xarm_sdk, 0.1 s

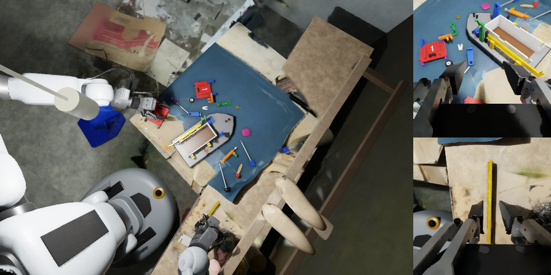R 333 -244 55, 30 10 -95, 27 -96 -2, 26. L 463 259 140, 55 -53 -65, -70 -71 -2, 59. Camera 463 -40 1087, 8 11 -99, 81 -59 0
right.set_servo_cartesian([333.1, -243.9, 55.3, -179.1, -18.5, 15.5])
right.set_gripper_position(223)
left.set_servo_cartesian([463.3, 259.2, 140.0, -178.4, -49.8, -46.0])
left.set_gripper_position(507)

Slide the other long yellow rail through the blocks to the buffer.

right.set_servo_cartesian([333.6, -244.1, 48.8, -180.0, -18.4, 15.8])
right.set_gripper_position(213)
left.set_servo_cartesian([463.2, 259.2, 140.0, -178.3, -49.8, -46.1])
left.set_gripper_position(516)
